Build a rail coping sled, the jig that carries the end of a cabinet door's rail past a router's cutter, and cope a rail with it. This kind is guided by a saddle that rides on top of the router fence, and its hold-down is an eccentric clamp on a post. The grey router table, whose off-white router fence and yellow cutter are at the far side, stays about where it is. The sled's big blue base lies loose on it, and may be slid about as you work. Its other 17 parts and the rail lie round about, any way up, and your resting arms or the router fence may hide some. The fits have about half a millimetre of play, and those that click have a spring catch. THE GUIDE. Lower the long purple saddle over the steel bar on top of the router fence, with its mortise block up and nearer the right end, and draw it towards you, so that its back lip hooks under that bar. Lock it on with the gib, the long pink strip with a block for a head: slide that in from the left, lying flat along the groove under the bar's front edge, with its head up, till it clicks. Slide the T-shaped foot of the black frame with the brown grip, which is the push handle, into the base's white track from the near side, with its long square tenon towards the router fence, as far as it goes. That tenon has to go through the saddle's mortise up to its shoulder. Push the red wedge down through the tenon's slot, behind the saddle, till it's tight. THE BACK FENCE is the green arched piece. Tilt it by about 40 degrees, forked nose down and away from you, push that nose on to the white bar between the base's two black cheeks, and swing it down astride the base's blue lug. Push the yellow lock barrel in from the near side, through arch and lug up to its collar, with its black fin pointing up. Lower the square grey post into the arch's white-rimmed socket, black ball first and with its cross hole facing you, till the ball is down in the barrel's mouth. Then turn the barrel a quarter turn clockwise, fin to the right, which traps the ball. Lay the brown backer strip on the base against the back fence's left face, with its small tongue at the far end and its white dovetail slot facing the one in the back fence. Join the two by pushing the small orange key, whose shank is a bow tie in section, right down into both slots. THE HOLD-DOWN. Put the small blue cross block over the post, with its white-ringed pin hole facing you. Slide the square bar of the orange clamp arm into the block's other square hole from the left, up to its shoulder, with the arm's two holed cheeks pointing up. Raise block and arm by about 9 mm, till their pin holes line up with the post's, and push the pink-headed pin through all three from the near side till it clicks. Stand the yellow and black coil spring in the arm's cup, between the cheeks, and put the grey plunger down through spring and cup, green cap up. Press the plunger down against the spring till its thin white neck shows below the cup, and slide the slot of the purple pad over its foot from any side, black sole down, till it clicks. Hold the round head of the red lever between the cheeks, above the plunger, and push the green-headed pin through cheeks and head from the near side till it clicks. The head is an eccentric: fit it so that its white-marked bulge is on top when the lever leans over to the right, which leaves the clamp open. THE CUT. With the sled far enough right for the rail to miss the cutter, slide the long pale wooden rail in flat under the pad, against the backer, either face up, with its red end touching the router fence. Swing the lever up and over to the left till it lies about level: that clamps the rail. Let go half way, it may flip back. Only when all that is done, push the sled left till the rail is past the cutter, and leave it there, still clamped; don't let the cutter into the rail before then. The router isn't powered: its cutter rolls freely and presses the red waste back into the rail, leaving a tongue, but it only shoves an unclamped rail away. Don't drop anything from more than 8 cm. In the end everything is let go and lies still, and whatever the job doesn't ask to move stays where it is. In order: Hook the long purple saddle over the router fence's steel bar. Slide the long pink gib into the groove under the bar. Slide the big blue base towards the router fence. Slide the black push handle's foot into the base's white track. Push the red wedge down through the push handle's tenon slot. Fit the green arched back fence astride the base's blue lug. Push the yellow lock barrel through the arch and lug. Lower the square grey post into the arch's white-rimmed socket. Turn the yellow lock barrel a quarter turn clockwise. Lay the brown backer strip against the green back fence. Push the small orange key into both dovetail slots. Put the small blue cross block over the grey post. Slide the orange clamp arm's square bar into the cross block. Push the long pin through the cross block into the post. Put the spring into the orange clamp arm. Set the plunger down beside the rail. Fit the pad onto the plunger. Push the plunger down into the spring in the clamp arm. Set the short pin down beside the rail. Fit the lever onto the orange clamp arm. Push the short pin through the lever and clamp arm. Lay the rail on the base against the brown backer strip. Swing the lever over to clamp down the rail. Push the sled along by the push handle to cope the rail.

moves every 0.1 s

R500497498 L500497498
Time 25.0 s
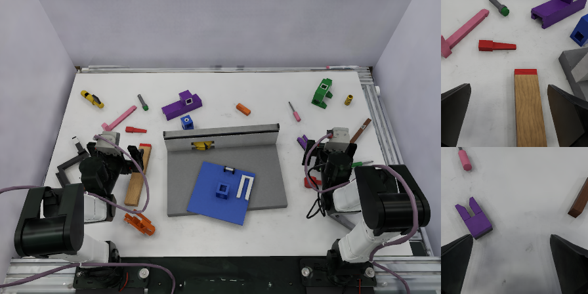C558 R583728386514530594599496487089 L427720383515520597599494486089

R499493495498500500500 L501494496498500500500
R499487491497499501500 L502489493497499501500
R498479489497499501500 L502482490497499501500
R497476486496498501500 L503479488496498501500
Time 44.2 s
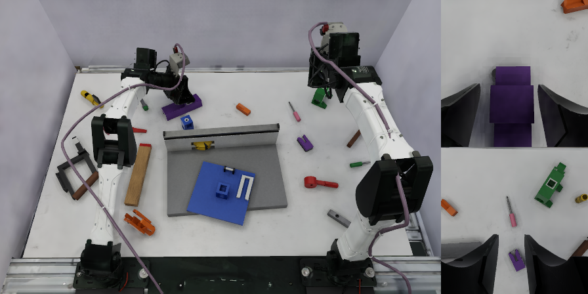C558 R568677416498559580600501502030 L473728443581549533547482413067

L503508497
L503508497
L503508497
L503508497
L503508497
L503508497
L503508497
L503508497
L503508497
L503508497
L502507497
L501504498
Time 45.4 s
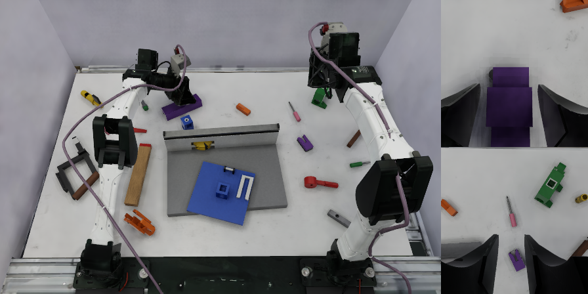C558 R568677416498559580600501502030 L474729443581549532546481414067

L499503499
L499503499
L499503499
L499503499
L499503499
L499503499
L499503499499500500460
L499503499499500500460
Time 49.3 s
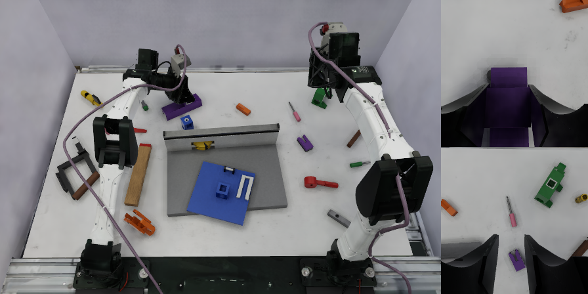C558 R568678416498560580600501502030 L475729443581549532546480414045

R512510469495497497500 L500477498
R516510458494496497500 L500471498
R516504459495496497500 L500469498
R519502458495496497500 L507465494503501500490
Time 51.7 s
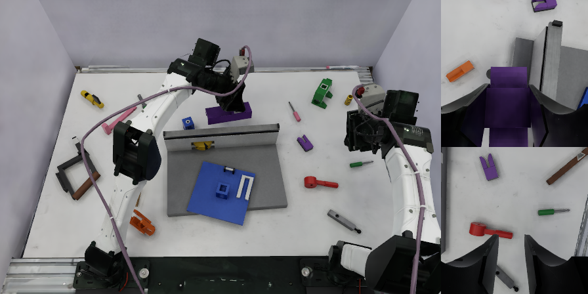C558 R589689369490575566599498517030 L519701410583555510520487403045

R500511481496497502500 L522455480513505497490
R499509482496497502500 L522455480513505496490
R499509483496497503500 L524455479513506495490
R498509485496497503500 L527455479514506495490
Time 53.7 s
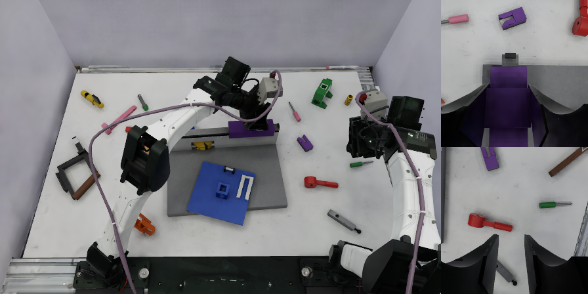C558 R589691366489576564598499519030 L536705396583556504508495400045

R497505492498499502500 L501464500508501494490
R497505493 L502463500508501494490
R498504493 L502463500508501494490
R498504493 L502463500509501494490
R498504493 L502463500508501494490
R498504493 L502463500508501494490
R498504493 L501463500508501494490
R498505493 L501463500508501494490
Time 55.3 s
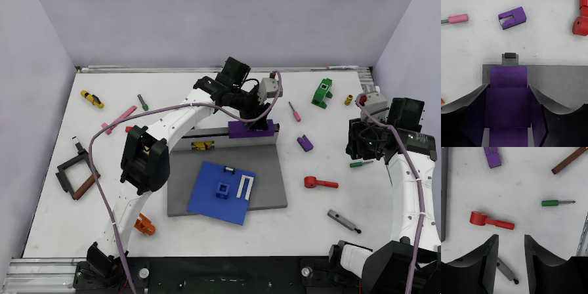C558 R589692364487576563598500519030 L536705396583556504508495400045

R499502496 L501464500508501494490
R499501497 L502465500508501494490
L502471500507501495490
L501477500506501496490
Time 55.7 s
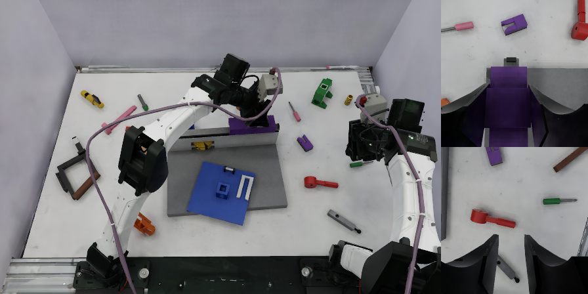C558 R589692364487577563598501520030 L536700396584554505507498400045

L501481499505501497490
L501481499505501497490
L501483499504500497490
L501486498504500497490
L501488498504500497490
L501488498504500498490
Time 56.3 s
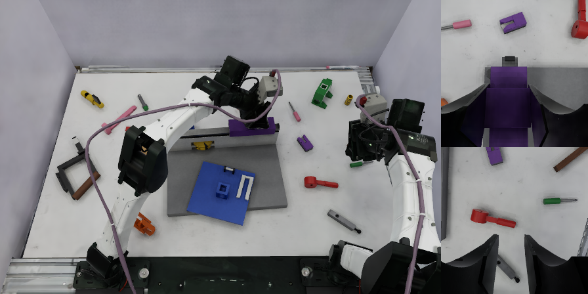C558 R589692364487577563598501520030 L536702396584554505507498400045

L501486498504500498490
L501485498504500498490
L501486498504500498490
L501487497504500498490
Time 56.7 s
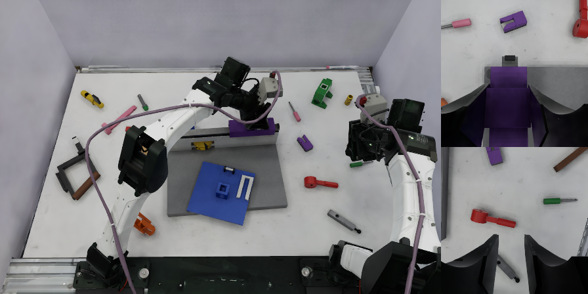C558 R589692364487577563598501520030 L536703396584554505507498400045

L501485497504500498490
L501483497504500497490
L501482497503500497490
L501481497503500497490
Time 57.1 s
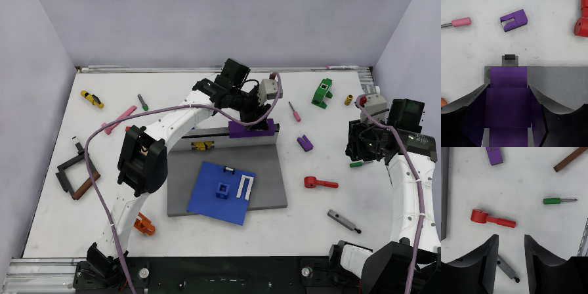C558 R589692364487577563598501520030 L536704396584554506508499400045

L501481497503500497490
L501481497503500497490
L501481497503500497490
L501481497503500497490
L501481497503500497490
L501481498503500497490
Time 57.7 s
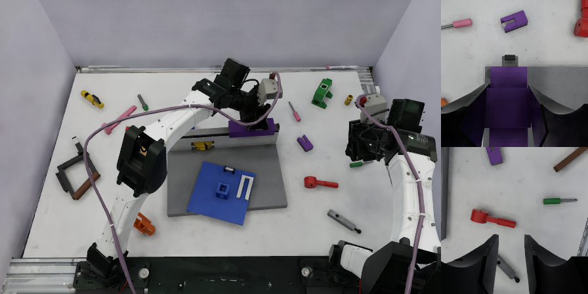C558 R589692364487577563598501520030 L536703396584554506507500400045

L501484498502500498490
L501487498
L501488498
L501488498
L501488498
L501488498
L501488498
L501488498
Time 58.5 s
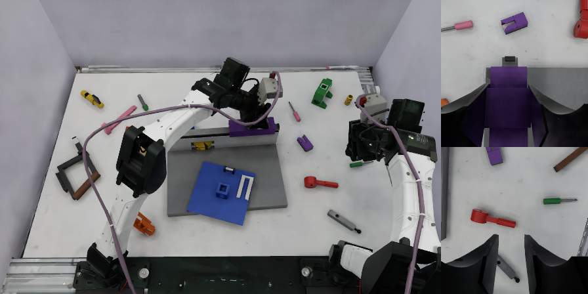C558 R589692364487577563598501520030 L536702395584553506507500400045

L501489498
L500491500
L498496502
L498500503
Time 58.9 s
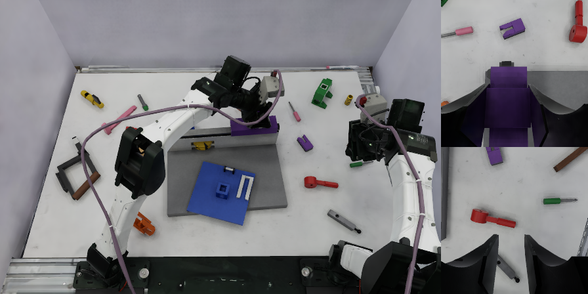C558 R589692364487577563598501520030 L537699394585552507507501400045

L498502503
L498502503
L497502504
L497502503
L497501503
L498501503
L497501503
L497501503
L497501503
L497501503
L497501503
L497501503
L498501503
L498501502
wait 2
L499501502
L499501502
L498501503
L498500503
L498500503
L498500503
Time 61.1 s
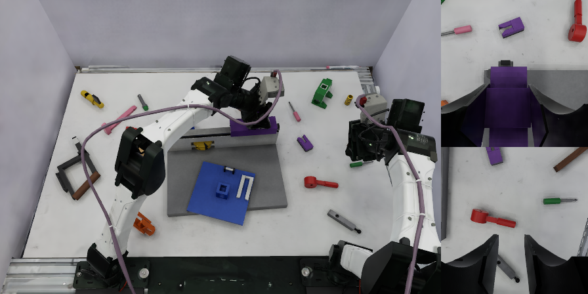C558 R589692364487577563598501520030 L537699394585553506507500400045

L499500504
L499500504
L499500504
L499501504
L499501503
L499501503
L499501503
L499501503
L499501503
L499501503
L499501503
L499501503
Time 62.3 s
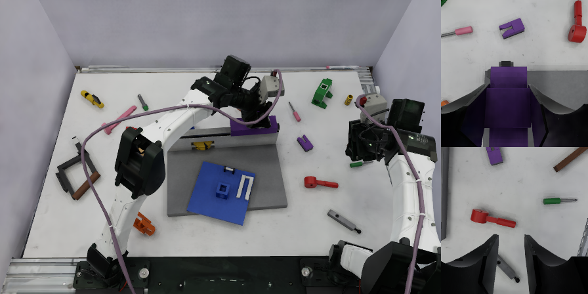C558 R589692364487577563598501520030 L537698394585552506507501400045

L499502503
L498504502
L498505502
L498505502
L498505502
L498505502
L498505502
L498505502
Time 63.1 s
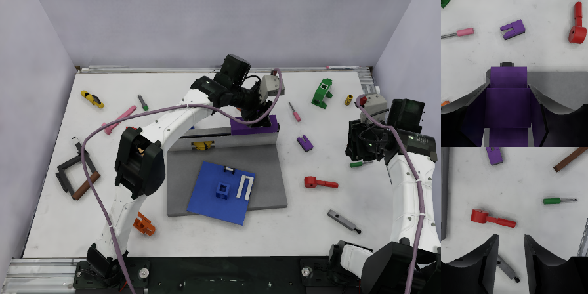C558 R589692364487577563598501520030 L537698394585552507507501400045

L498505502
L499505501
L500505500
L501505499
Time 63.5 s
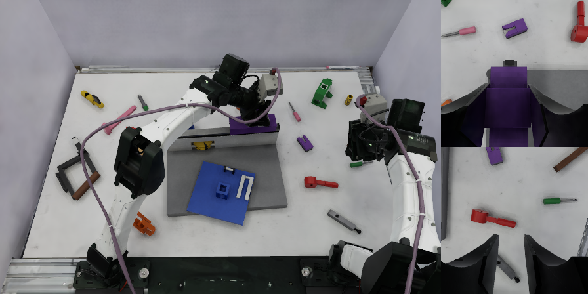C558 R589692364487577563598501520030 L536698395585552507507502400045

L501505498
L501505498
L501506499
L501508499
L501510499
L501511499
L501512501
L500512502
L500512503
L501513504
L501514503
L502515502
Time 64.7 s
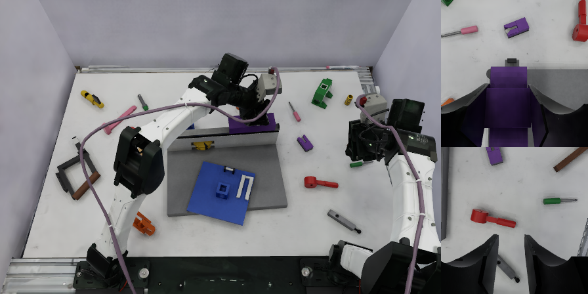C558 R589692364487577563598501520030 L535698396585552508508502400045

L503517501
L503519501
L503520499
L504522497
L503523496497500501490
L503520496497500500490
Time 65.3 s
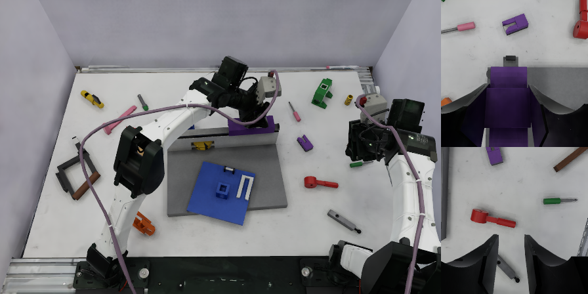C558 R589692364487577563598501520030 L535701396585553507507501400045

L504516498497500499490
L505514498497500499490
L504514498496500499490
L504516499494500499490
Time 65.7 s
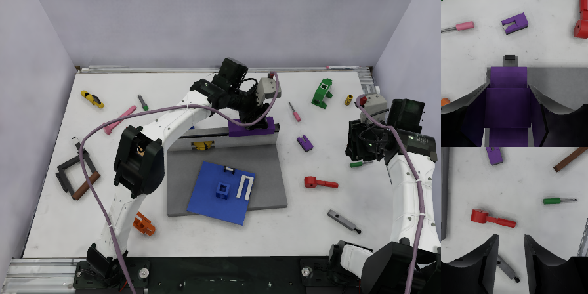C558 R589692364487577563598501520030 L535702396585552507507501400045

L504518498495500499490
L503519499495500500490
L503521499495500500490
L503523499495500501490
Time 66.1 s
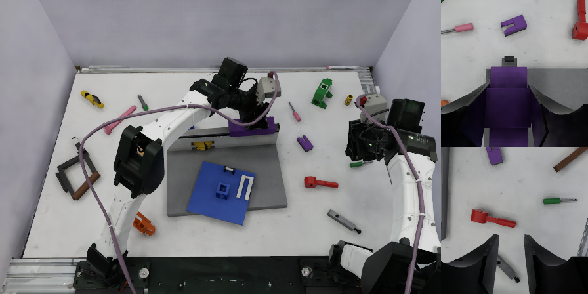C558 R589692364487577563598501520030 L536701395586551506507500400045

L503523499495500501490
L502523499496500501490
L502523499496500501490
L502523499495500501490
L502523499495500501490
L502523499495500501490
L502523499495500501490
L502523499495500501490
L502523499496500501490
L502523499496500501490
L502524499496500501490
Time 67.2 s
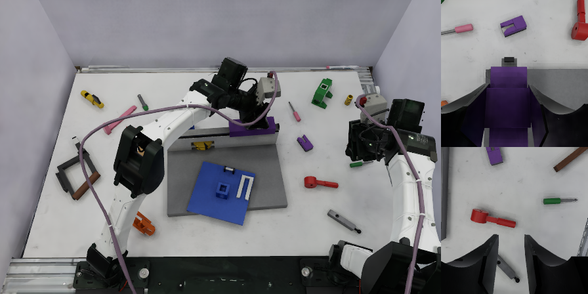C558 R589692364487577563598501520030 L536701395586551506507500400045

L502523499495499501490
L502523499495499501490
L502522499495500501490
L502522499495500502490
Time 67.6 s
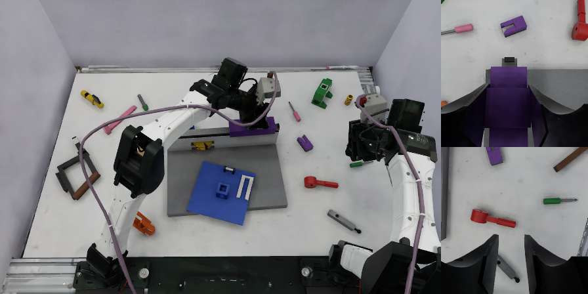C558 R589692364487577563598501520030 L536702395586551506507500400045

L502523499496500502490
L502522499496500502490
L502522499496500501490
L502522499496500501490
L502522499496500502490
L502522499496500501490
L502522499496500501490
L502522499496500502490
L502522499496500501490
L502522499496500501490
L502519499496500502490
L502516500497500502490
L501513500
L501510501498499502490
L501507502499499502490
L501507502500499502490
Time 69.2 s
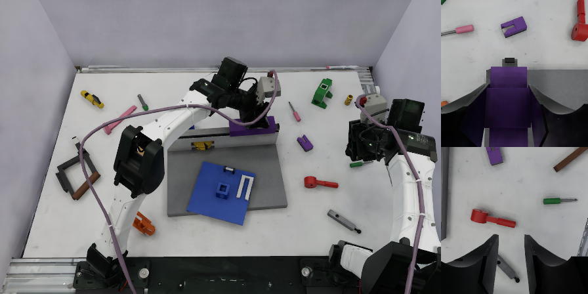C558 R589692364487577563598501520030 L536701396586551506507500400045

L501505502
L501505503
L501507502
L501512502
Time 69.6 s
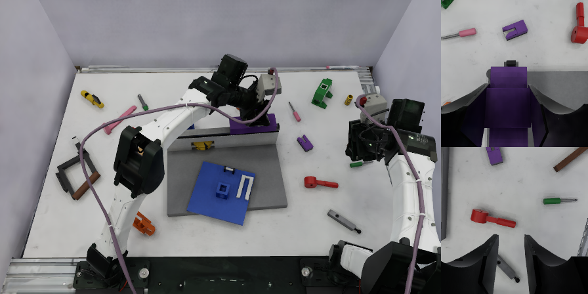C558 R589692364487577563598501520030 L536698396586550506507501400045

L501518500499499503490
L501520498498499503490
L501521497498499503490
L501523496497499503490
L501522497497499502490
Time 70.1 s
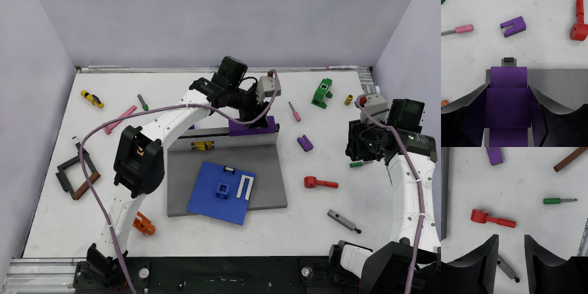C558 R589692364487577563598501520030 L536701395586551505507500400045

L502519499497499501490
L503518500497499501490
L503518500496499501490
L503520500496499501490
L503522500496499501490
L503523500496499501490
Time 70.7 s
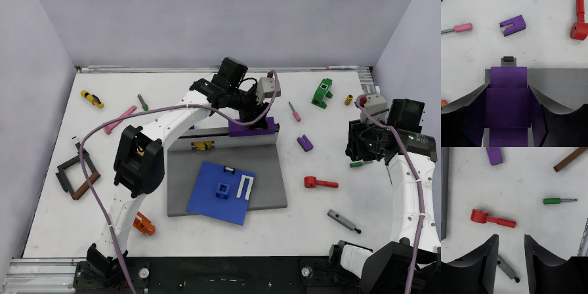C558 R589692364487577563598501520030 L536701395586551506507500400045

L503524500496499501490
L502525499496499501490
L502525499495499501490
L502523499495500501490
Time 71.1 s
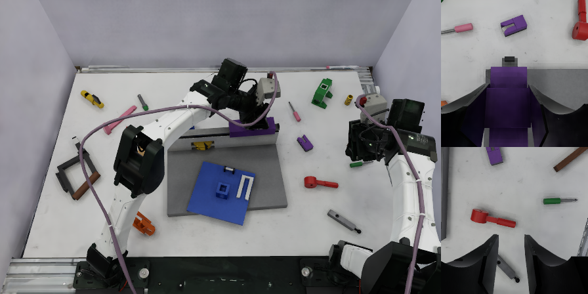C558 R589692364487577563598501520030 L536702396586551506507500400045

L502521498495500501490
L502521498495500501490
L502521498495500501490
L502521498495500501490
L502521498495500501490
L501520498496500502490
L501517498496500502490
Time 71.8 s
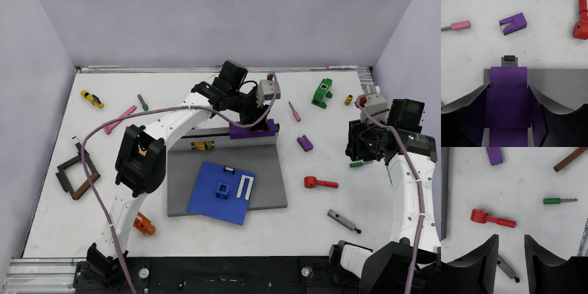C558 R589692364487577563598501520030 L536705396586551505507498400045

L500510498
L500509498
L500509498
L500509498
L500508498
L500508498
L500508498
L500508498
L500508498
L500508498
L500508498
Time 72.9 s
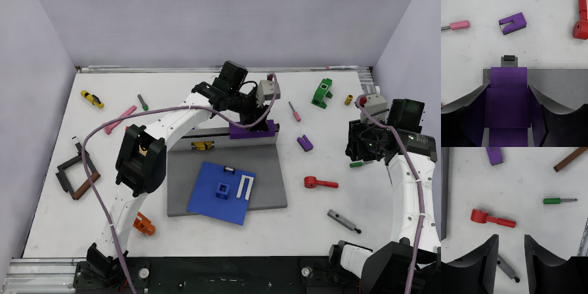C558 R589692364487577563598501520030 L536705396586551505507497400045

L500500500500500500490
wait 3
L500501499
L499502498
L500502496501499500490
L500502495
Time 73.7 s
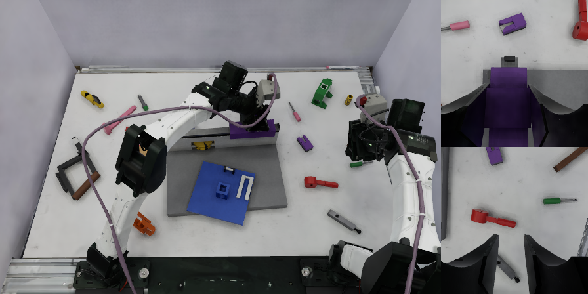C558 R589692364487577563598501520030 L536705396586551504507497400045

L500502492501500500490
L499503489499501501490
L499503486
L499504484497502502490
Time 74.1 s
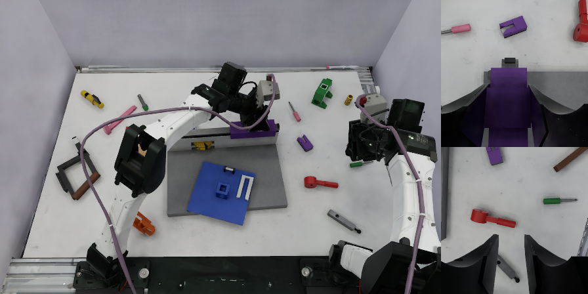C558 R589692364487577563598501520030 L537705396587549505507498400045

L499504481496502503490
L499505480495502503490
L499505478494503503490
L500505475493503503490
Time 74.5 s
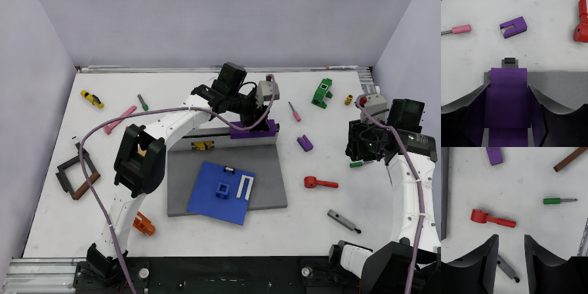C558 R589692364487577563598501520030 L537705396587548505507499400045

L500506472492504503490
L501506470491504503490
L501507467491505504490
L502507465490505504490
